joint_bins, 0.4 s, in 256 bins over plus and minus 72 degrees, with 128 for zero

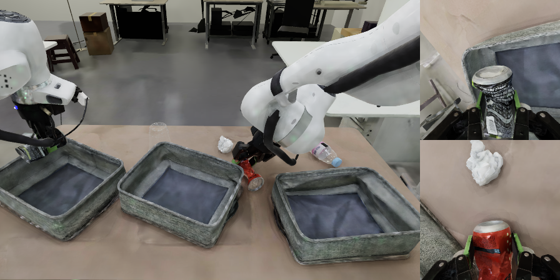R joints 38 8 -9 -135 55 161 -34, 516 -127 29, 24 42 -87, 32 -88 -34, 57. L joints -6 -19 3 -142 19 131 24, 468 427 132, 15 21 -97, -57 -78 -26, 40. Camera -84 -24 553, 81 0 -59, 1 -100 1

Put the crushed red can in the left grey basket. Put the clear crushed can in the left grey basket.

127 111 124 129 94 113 145 49 130 138 129 119 134 148 122 0
